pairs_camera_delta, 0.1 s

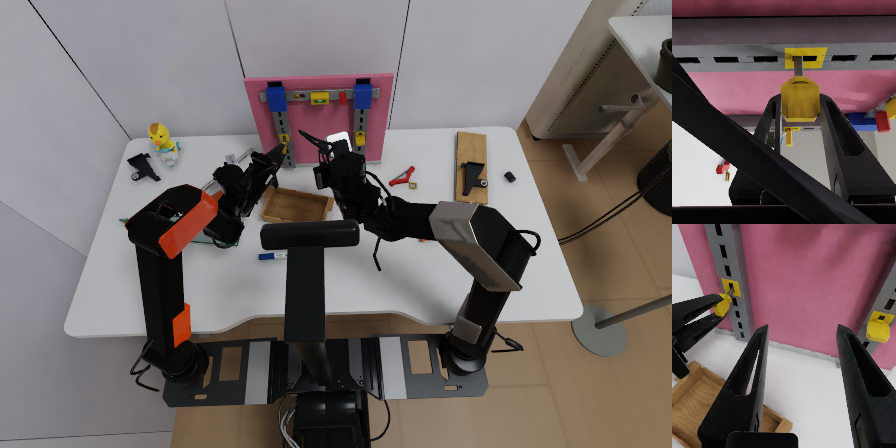R -11 -160 757, -26 -72 64, 96 -27 8, 42. L -136 -186 875, 48 -77 42, -2 -49 -87, 24. Camera 806, -1 -49 -87

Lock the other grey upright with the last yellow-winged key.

R: position x=+0 y=+0 z=+0 rotation rx=-0.1 ry=+0.1 rz=+0.0 grip=+1 | L: position x=+0 y=-4 z=+2 rotation rx=-0.2 ry=+0.1 rz=+0.1 grip=-12
